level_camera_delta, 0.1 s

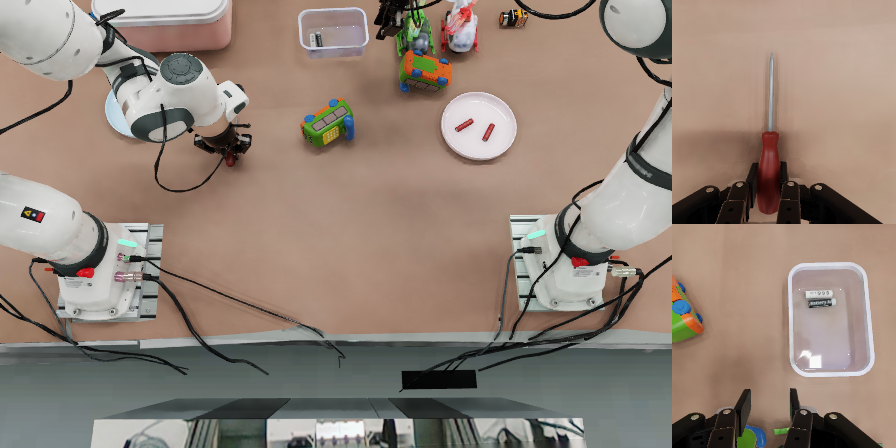R 95 888 746, -29 96 -3, -5 1 100, 40. L -273 1017 481, 1 100 1, 100 -1 -3, 23. Camera 1030, -1 96 28, 100 1 0

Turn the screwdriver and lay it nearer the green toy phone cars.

R433519519501502501501 L501501501499500501477
